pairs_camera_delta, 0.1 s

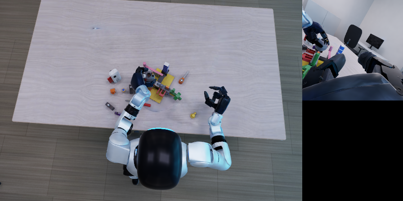R 264 -51 840, -75 -66 2, 62 -71 -34, 22, tips -17 75 127, -15 104 125, -51 51 53. L -4 -135 948, 68 -38 63, -61 -77 19, 57, tips 7 49 128, 7 116 135, 43 43 56. Camera 996, 0 -23 -97

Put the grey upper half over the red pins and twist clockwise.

R: position x=+0 y=+0 z=+0 rotation rx=-0.1 ry=+0.0 rz=-0.1 grip=+6 thumb thumb_x=+0 thumb_y=+0 thumb_z=+0 index index_x=+0 index_y=+0 index_z=+0 middle middle_x=+0 middle_y=+0 middle_z=+0 | L: position x=+2 y=+2 z=+0 rotation rx=-0.5 ry=+1.9 rz=+6.2 grip=-43 thumb thumb_x=+0 thumb_y=+0 thumb_z=+0 index index_x=+0 index_y=+1 index_z=+0 middle middle_x=+0 middle_y=+0 middle_z=+0
